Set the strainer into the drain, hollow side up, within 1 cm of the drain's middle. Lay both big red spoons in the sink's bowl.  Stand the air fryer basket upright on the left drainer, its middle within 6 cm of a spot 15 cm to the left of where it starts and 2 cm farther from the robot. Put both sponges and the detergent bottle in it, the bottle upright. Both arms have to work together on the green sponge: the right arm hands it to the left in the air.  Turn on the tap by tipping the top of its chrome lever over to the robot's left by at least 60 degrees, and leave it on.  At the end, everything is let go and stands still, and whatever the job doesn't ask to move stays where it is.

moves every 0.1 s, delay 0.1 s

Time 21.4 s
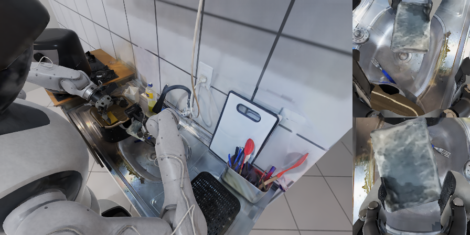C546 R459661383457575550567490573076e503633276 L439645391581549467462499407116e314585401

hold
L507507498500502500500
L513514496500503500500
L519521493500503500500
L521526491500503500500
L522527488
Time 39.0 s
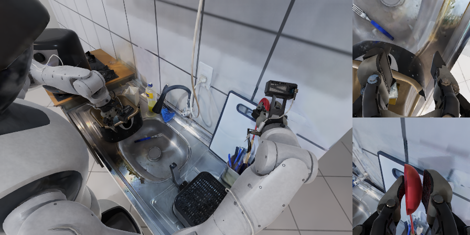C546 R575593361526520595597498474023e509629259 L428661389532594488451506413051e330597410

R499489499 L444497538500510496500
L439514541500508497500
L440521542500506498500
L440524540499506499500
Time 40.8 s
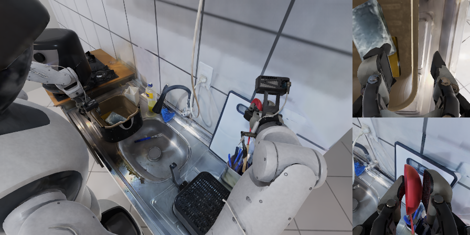C546 R558590349517532593599492485023e509625247 L389683414539590479431513429051e310576395

R446508460484492495490 L508525492
R442516470482490495490e492474449 L505514497500500500460
R440521479481489495490e492468452 L502506498500500500460
R443533492479489494490 L500502500500500500462
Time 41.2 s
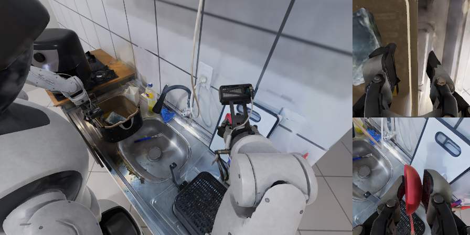C546 R534595336506552585599484503023e507619233 L392689412539590478430513429019e312581399

R443538503480488494490 L500501500500500500481
R444539515481487495490e510485508
R447538522483486495490e515490522
R450539524483486495490
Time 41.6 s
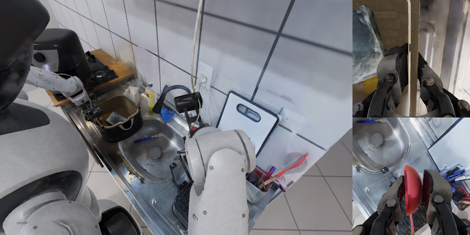C546 R512613339498573568595480524023e509612233 L392689412539590478430513429004e312581399

R448538527484486496490
R447537529484486496490e519478541 L499494499502500499498
R449537528484487495490e518473547 L497486498503500498498
R451535532485488495490 L497482497503500497497e496477491
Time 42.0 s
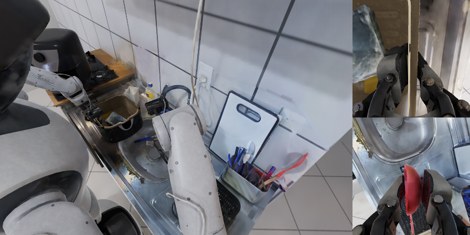C546 R491629348492587548588484545023e515607250 L390688412539590480430514430004e312579397

R451534535486488496490 L501481498503500495497e498477492
R450533539488489497490 L503487498501500497497
R451532541489491498490 L503494499
R451530544490493499490e485489574 L505496501
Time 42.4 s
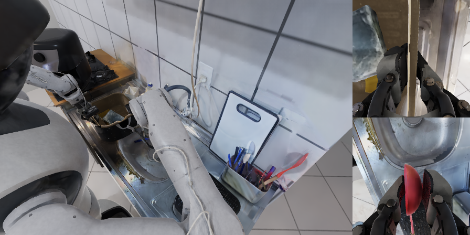C546 R472643362490595530580490558023e515601275 L389684411541590482431517430004e311573395

R452529546491493498490e477488573 L506495502
R454527548491494498490 L505496501
R453527549491495499490 L505496501
R461522540493495499490 L505497501
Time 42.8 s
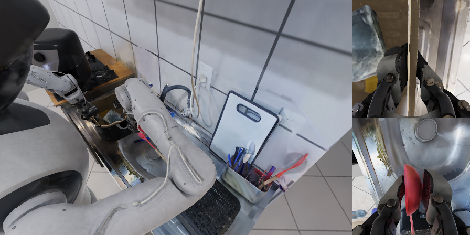C546 R454654380490598517576496565023e505598300 L389684411541589482431517430004e311573395

R468518530495496499490e467489540 L503497501
R483510516497498500490e482488521 L502498500
R496502507
R500500502
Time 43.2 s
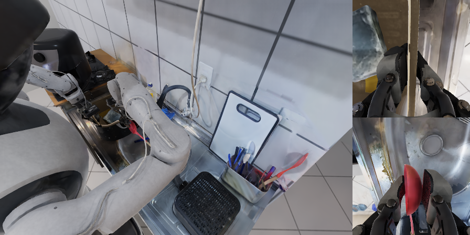C546 R446659387490599512573499568023e496597313 L390683411542589482431518430004e310573395

hold
hold
L487500501500498500497
L474500501500496500497
R497518505e495494505 L459503509500494501497
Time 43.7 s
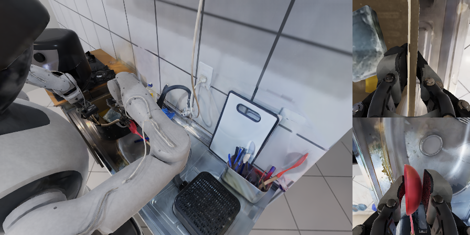C546 R445659387490599512573499568023e495596313 L388683412544588483433520429004e310571394

R493537509500500499490e490498510 L455504516500494501497
R492556510498500497490 L461504529500495502497
R487566513498500498490 L468504534500497502497
R484573511 L475505537
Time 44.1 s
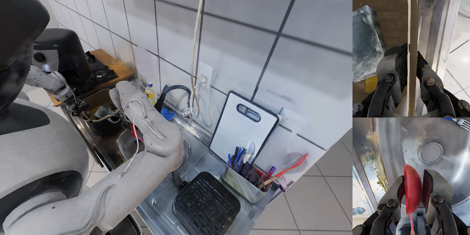C546 R443674392492599513574497568023e490599317 L374683419544589486437519425004e309566391

R483574511497500499490 L477505537500498501497
R486568508 L484509526
R487563507 L491512513
R490560505 L498511501
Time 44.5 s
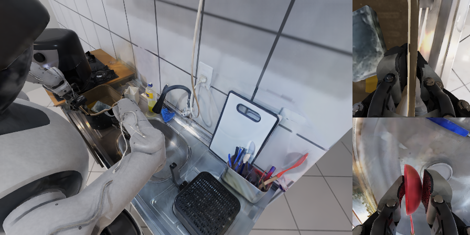C546 R438705397493599511574498568023e476614322 L366686432544589487439520424004e310570393

R491560503e459538502 L498509499
R493545501e465530499 L497506500499499501540
R491531498 L496505500499499501540
R494516500 L494505499500500502531
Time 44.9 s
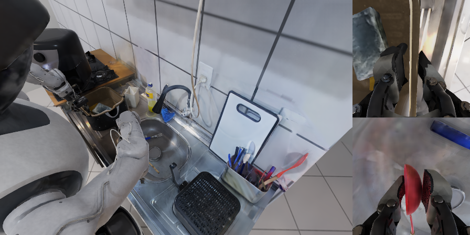C546 R436722398493599510574498568023e464624323 L367687432545588487439520423033e310571394

R497510498 L494506498499500502511
R499505499500500500527 L494489493
R499504499500500500527 L494472489
R499503499500500500523 L503454489498494498540e499462479
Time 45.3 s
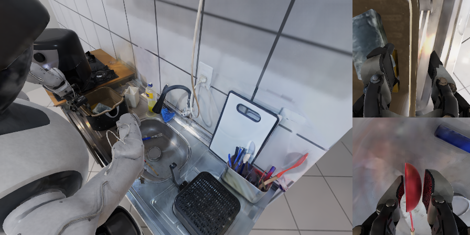C546 R436725398493599511574498567043e461625323 L368681430545588487439520423044e310567392

R499502498499499500506 L512447488497488494540e500460475
R499488499 L522453492494481491540
R499475499 L532460496492476488535
R502454499e536491492 L543470504492476487523
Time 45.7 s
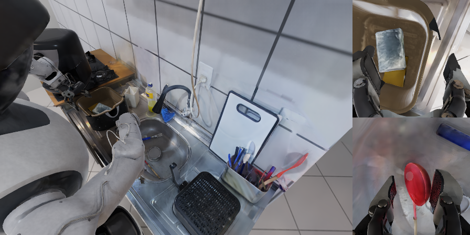C546 R435722398493599509573499568049e463624323 L378662429559580493461522411093e309557385

R507441496e542488490 L549479509492478487511
R508432494502501502500 L555490514493482489500
R512429491 L557498517493485491500
R521431485505504502500 L560501518494486491500
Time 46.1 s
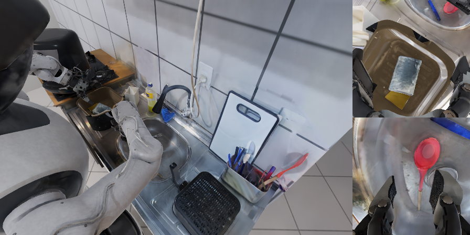C546 R437696394493599509574499568049e480617318 L403651438575566509497517401110e309562387

R526435480507507503500 L559502519494486492500
R538444470510510504500 L559503518494487492500
R543450466513513506500e560477440 L560502519494487491500
R548456462514515507500e555480428 L560502519494486491500
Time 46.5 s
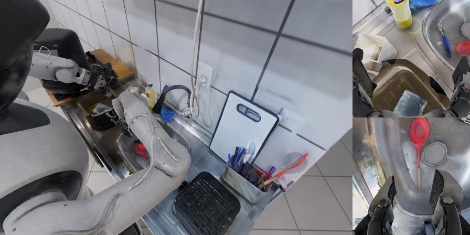C546 R448673385487596524583497556049e500610302 L427650449580556523521509403110e313578398

R551457460515516505500 L561502519494486491500
R549458459515517506500 L550503514495490493500
R548458459515516507500 L539503509496493495500
R551462459515517506500 L519505505497496498500
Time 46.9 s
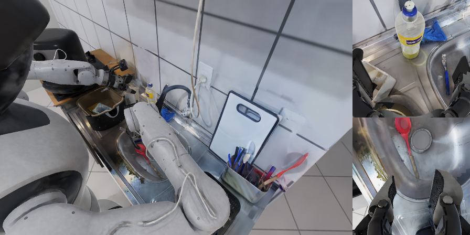C546 R467655371486587546593496536049e515605272 L447648458581548534538501408110e321594406

R553466458515518505500 L506506499e504512501
R557471459515519503500 L498508499e500506499
R561476459515519501500 L498509497
R564484460516520499500 L498509497
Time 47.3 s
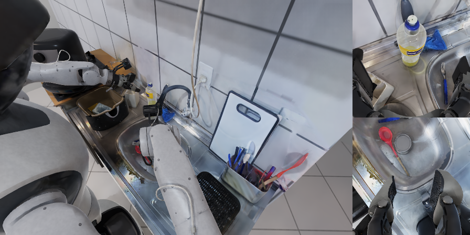C546 R489641358495573568599496512049e513602238 L449647458581547535539499408110e323598407

R566489460516521498500 L498509497
R567495460515521497500 L498506498
R568496461515522497500 L499504498
R567499461514521497500 L499503499
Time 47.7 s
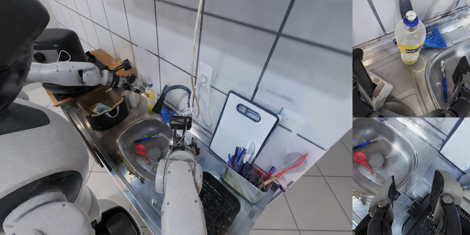C546 R516635346519553583598494482049e500596214 L449649458581548534539499408110e323598407

R567500461514521497500
R568502463513521499500
R568504466512520500500e493489494
R569506471511518501500e502495502
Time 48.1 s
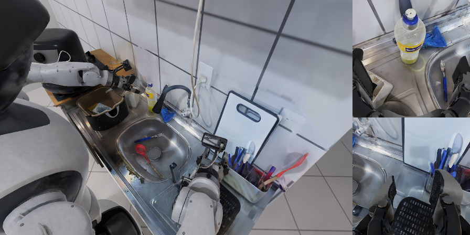C546 R544632334544534583589499454049e493592206 L449649458581548534539499408110e323598407

R568510473509517503500
R569511478509516505500
R569511482509515505500
R569513484508514506500
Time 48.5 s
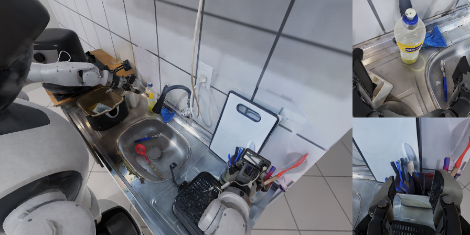C546 R573635324561526575576511435049e496594209 L449649458581548533539499408110e323598407

R569512486508513506500
R557508489507511505500
R545505492506509503500
R523502498503504502500
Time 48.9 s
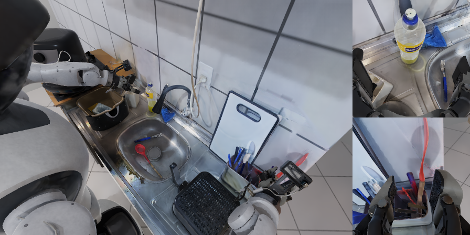C546 R597640319570524567563523426049e502600215 L449649458581548533539499408110e323598407

R508500500
R500498502
hold
hold
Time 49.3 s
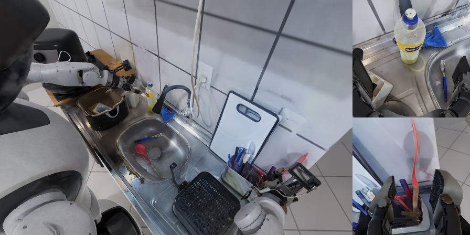C546 R598640319570524567562524426049e504602218 L449649458581548533539499408110e324600408

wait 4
R505502504 L507506502
R510504509 L514513505
R515506514 L522520506
R518508517 L525522508
R520509519 L527524508
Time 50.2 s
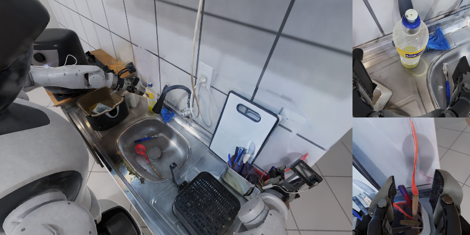C546 R603642323570525567562524425049e506604222 L455655460581549534539499408110e329606409

R520509519501500500500 L527524509
R515506515 L522519507
R511505511 L516513505
R507502506500500500492 L509506503500500500492
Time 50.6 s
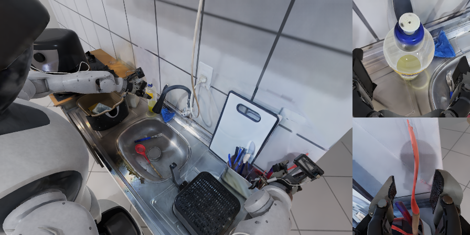C546 R610645330570524567562525426049e510609230 L464665464581549533539499408110e339615411

R504501503500500500492 L505502501500500500492
R501500501500500500484 L502499501500500499484
R501501500500500500484 L501499501500500500484
R500500500500500500484 L501500500500500500484
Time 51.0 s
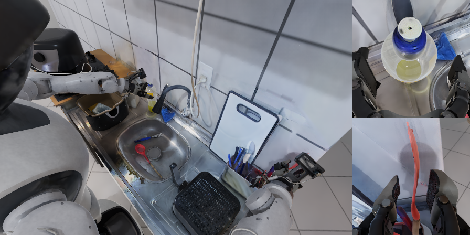C546 R611645331570524567562525426031e510610232 L465666464581548533539499408092e341616411

R500500500500500500484 L501499500500500500484
R500500499500500500484 L501499500500500500484
R500500499500500500487 L501499500500500500484
R498498499499504497490 L500488500500500500484
